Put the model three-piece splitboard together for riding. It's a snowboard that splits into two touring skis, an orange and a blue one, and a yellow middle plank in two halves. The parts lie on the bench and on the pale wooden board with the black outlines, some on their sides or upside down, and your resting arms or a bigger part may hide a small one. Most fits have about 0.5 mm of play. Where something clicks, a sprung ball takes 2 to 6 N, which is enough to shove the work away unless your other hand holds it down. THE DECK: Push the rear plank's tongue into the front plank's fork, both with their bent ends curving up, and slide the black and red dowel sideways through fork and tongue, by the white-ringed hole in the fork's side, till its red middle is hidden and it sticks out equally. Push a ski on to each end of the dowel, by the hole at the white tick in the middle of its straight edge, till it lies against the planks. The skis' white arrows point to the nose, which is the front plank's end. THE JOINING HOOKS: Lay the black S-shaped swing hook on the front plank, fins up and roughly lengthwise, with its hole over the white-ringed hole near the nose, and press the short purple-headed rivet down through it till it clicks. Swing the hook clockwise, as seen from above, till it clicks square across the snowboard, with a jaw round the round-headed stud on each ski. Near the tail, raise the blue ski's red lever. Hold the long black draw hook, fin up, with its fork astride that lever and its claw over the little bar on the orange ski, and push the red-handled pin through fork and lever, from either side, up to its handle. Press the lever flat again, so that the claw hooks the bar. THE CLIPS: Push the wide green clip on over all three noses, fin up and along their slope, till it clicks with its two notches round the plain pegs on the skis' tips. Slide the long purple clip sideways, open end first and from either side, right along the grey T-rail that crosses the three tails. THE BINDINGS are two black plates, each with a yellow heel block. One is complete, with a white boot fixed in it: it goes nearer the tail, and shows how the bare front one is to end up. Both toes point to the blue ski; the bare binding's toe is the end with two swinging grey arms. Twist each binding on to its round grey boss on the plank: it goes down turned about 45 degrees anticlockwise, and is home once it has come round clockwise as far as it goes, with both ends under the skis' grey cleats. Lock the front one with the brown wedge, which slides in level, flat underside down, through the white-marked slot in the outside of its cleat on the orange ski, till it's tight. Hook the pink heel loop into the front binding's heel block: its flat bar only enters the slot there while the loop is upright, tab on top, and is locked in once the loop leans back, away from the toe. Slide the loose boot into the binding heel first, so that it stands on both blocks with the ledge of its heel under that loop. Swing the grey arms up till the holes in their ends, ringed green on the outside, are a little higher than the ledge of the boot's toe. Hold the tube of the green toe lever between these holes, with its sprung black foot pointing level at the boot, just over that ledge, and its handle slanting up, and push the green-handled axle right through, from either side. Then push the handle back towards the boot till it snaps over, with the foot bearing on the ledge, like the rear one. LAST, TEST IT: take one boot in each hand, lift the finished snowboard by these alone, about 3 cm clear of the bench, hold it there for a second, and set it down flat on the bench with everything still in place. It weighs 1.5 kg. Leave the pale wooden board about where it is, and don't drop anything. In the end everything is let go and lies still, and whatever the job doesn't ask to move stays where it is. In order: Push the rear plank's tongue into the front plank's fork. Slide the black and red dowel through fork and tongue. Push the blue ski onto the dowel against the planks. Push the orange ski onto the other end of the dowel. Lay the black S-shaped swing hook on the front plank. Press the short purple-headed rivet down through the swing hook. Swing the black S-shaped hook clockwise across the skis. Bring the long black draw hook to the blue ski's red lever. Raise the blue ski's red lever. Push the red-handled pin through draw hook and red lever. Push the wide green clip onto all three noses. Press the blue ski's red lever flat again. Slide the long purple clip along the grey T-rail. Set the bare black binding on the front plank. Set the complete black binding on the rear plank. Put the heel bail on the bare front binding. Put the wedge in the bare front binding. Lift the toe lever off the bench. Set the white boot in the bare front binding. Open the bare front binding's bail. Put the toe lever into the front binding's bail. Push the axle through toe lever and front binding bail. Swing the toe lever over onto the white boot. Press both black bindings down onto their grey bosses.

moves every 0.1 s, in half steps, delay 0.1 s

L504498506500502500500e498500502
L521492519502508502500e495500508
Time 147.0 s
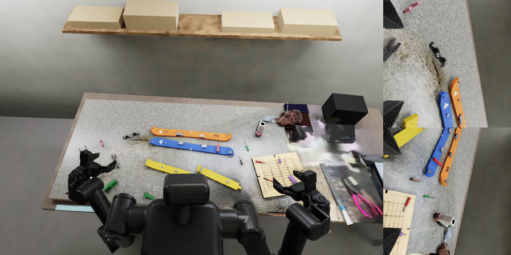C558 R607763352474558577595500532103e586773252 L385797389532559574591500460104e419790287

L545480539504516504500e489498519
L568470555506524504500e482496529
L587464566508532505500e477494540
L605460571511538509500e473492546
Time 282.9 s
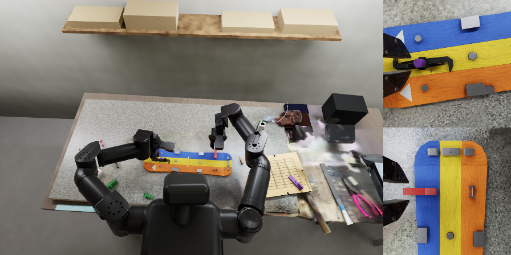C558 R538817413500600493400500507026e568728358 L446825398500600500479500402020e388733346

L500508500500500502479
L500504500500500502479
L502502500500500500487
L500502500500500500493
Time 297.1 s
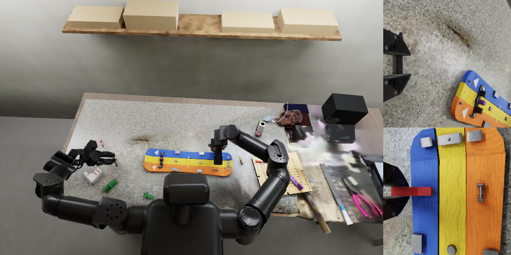C558 R538823413503595530400501506014e594732344 L384821397563572530545498411030e364726312

R499488486534500500490
R499488484534500500490
R499490484532500500490
R499492482532500500490
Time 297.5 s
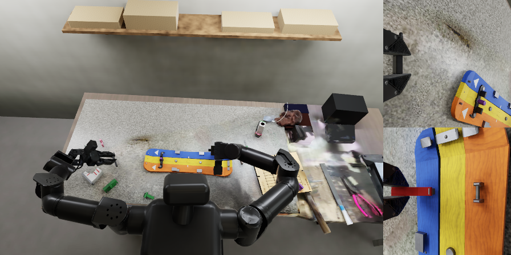C558 R538821412503586551400500506014e602735336 L384821397563572530545498411030e364726312

R497494482534500500490
R497494480534500498490
R499496480532500498490
R498498478532500500490
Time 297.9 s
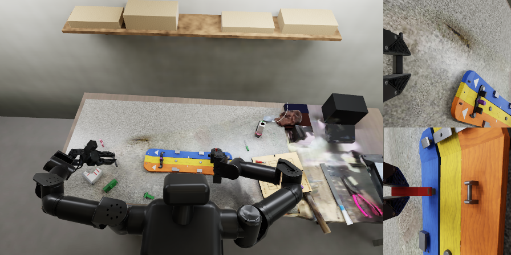C558 R538818410505570572400501506014e606740329 L384821397563572530545498411030e364726312

R498500478532500500490
R499504482516502501514
R499508488502502502514
R498502496500500500512
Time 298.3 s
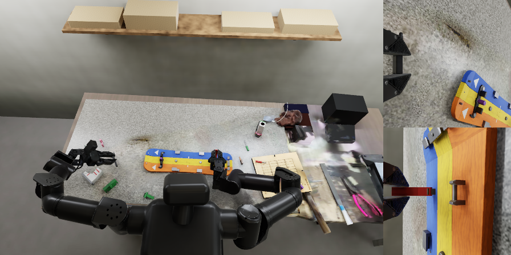C558 R538817408505556583400500506018e607745325 L384821397563572530545498411030e364726312

R498502498500500500505
hold
hold
hold
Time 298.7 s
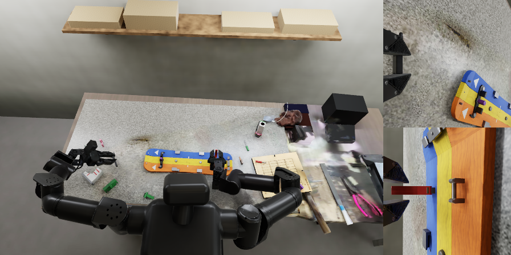C558 R538817407505556583400500506026e607745325 L384821397563572530545498411030e364726312

hold
R501496492
R501490484
R499486480
R498486478
R499486480
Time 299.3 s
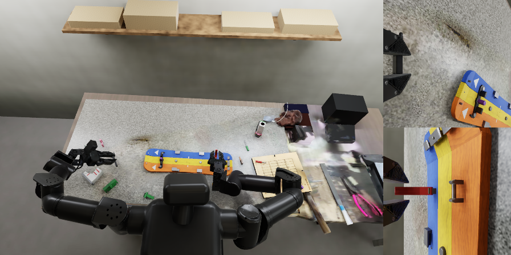C558 R538815405506556583400500507026e608745324 L384821397563572530545498411030e364726312

R499488480
R499494486
R500498494
hold
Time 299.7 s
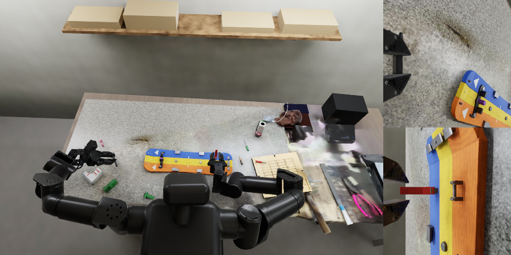C558 R537813402505556583400500507026e609744323 L384821397563572530545498411030e364726312

hold
R508496497484496495500
R516490495469494490500
R519466511471494490500
R517468513471492490500
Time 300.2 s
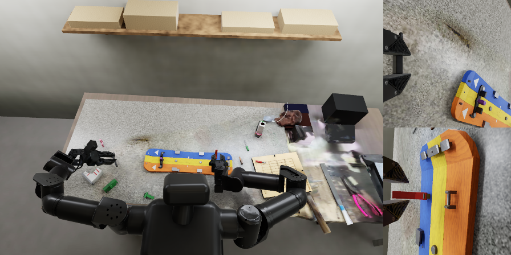C558 R540815399507569572400506504026e610739324 L384821397563572530545498411030e364726312

R519470515471492490500
R521472515471494490500
R519474515469494490500
R519476513469494488500
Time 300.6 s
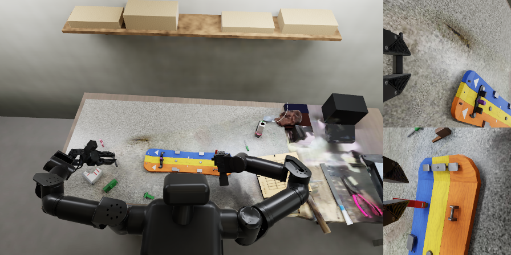C558 R544812398509584553401513496026e609730329 L384821397563572530545498411030e364726312

R521480515471494488500
R519486513469494490500
R521492511467494490500
R523494508467494488500
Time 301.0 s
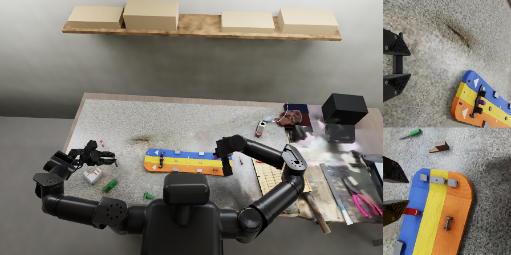C558 R548810398514595528403518485026e602724339 L384821397563572530545498411030e364726312

R523498506467494488500
R521500507467494488500
R527500506471492488500
R530502506473488488500
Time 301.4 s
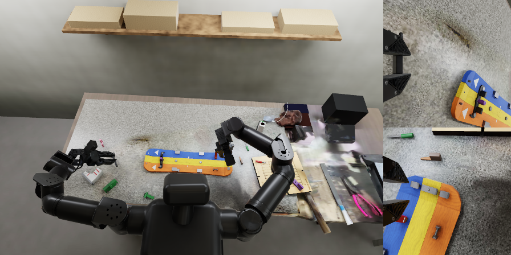C558 R552810398521598505406521475026e591721348 L384821397563572530545498411030e364726312

R522502504483492491500
R518502505492490495500
R524502500492484497500
R528504500490482497500
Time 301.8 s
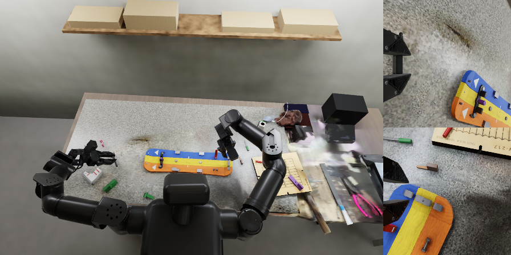C558 R557811398525597498409523465026e584720353 L384821397563572530545498411030e364726312

R520504499492486499500
R520504499494486498500
R524504498492482499500e486494507
R524506496490482499500e483492509
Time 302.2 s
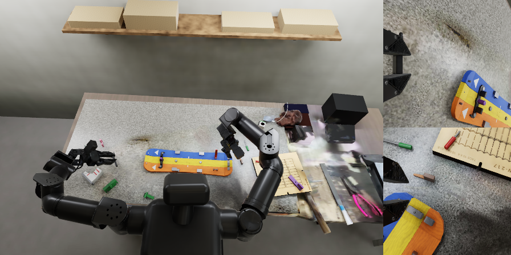C558 R563812397528596496414523453026e581721354 L384821397563572530545498411030e364726312

R522500500494484496500
R520500501494486496500
R522500498492482497500
R526498500492480495500
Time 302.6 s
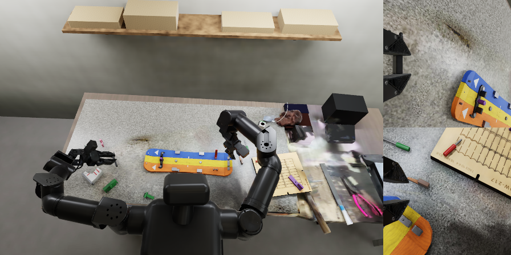C558 R568814397530595493421521443026e579719355 L384821397563572530545498411030e364726312

R524498498494482496500
R522500498494482496500
R526502496492482497500e498476500
R528502494490482497500
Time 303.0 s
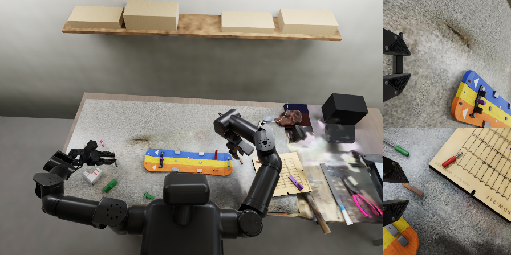C558 R573814397533594492430519432026e578714356 L384821397563572530545498411030e364726312

R526500500494484494500
R524502498494484496500
R524504496492482497500e488462501
R530502496492480495500e484456501
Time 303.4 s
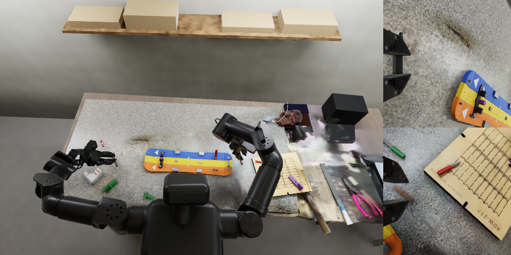C558 R578815396536593491439516423026e578710355 L384821397563572530545498411030e364726312

R534496502493482492500
R532498500492484495500
R528502496492482497500
R528504496492482497500
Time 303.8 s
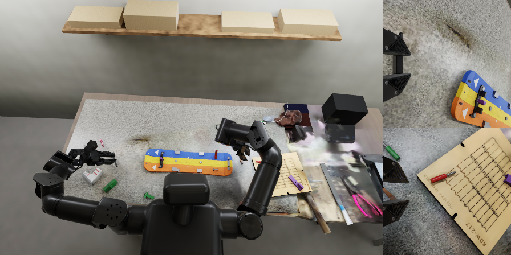C558 R584816396540591491450514415026e576705356 L384821397563572530545498411030e364726312

R524504496492486497500e490478499
R524502496494486496500e490478501
R526500498494484496500
R524500496494486496500
